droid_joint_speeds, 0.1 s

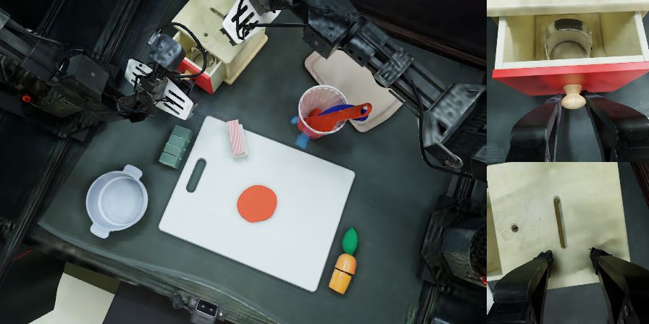R joints -23 46 -46 0 59 0, 244 151 121, 18 47 -86, 93 -37 -1, 36. L joints -8 -3 59 65 50 -135, 116 228 48, 68 -17 -71, -25 -97 -1, 21. Camera -100 15 697, 14 4 -99, 37 -93 1

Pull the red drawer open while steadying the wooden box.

[0.00, 0.01, -0.02, 0.00, 0.01, 0.00, 0.42, -0.32, -0.01, 0.01, -0.20, 0.16, -0.11, 1.00]
